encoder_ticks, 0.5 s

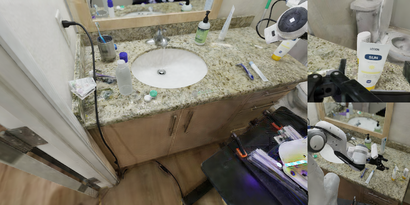R joints 82 22 -112 -151 -101 150 -33, 388 -355 176, 17 -90 -41, -98 -18 -2, 80. Camera 144 570 509, 51 -34 -79, -52 -86 3
2986,2297,772,335,897,3751,1669,80

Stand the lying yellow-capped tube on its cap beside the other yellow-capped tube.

2998,2338,755,327,937,3778,1639,80
